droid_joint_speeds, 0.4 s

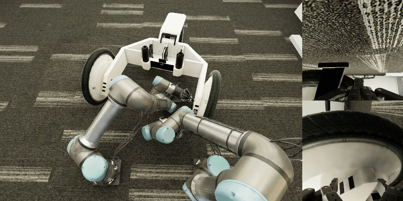R joints 131 -93 131 -75 -161 54, 286 -222 231, 42 -89 -20, -9 18 -98, 73. L joints 46 -31 85 -191 -151 38, 479 -287 76, -35 -88 -32, 93 -36 -1, 1. Camera -104 37 1076, 50 -1 -86, -1 -100 1

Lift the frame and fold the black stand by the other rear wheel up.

[0.00, 0.03, 0.03, -0.06, 0.00, -0.01, 0.18, 0.00, 0.00, 0.00, 0.00, 0.00, 0.00, 1.00]
